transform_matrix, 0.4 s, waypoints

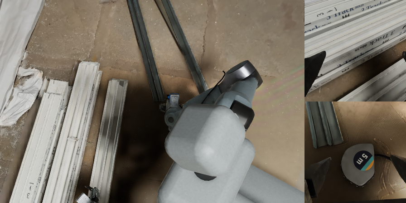R 300 -434 61, 28 -51 -82, -88 -48 0, 86. L 422 204 228, 81 -13 -57, -16 -99 0, 101. Camera -6 314 1836, 21 -36 -91, -87 -49 0
right matrix: 0.389 -0.878 0.279 0.300 -0.717 -0.479 -0.506 -0.434 0.578 -0.004 -0.816 0.061; gripper: 0.086
left matrix: 0.568 -0.157 0.808 0.422 -0.092 -0.988 -0.127 0.204 0.818 -0.002 -0.575 0.228; gripper: 0.101

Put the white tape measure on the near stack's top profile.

right matrix: 0.390 -0.878 0.277 0.302 -0.718 -0.478 -0.506 -0.429 0.577 -0.002 -0.817 0.021; gripper: 0.087
